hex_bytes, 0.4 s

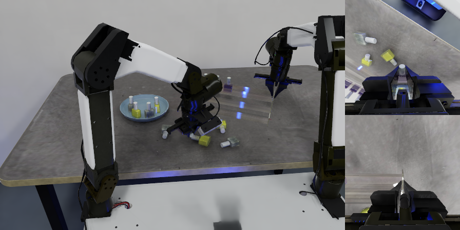R 390 501 932, 7 98 18, 93 0 -38, 4. L 54 514 706, 1 94 33, -84 19 -51, 15. Camera 581, 0 53 85, 100 1 0

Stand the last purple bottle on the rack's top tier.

800800800800800800FFF7435F27B99887C84BAFFF
